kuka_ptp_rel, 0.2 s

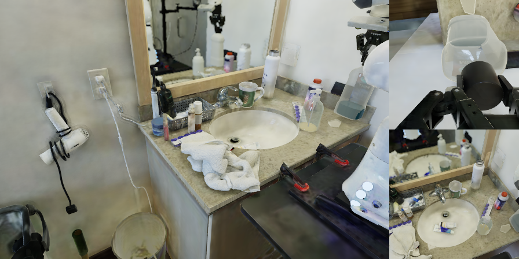R joints -77 -8 22 -135 -8 137 46, 288 -443 276, -2 -21 -98, 99 -12 0, 47. Camera -100 629 505, 72 -46 -52, -54 -84 1

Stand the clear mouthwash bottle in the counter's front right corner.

PTP_REL {A1 -0.47, A2 1.24, A3 -0.26, A4 0.74, A5 -0.30, A6 0.79, A7 -1.76}
GRIP(6.3)
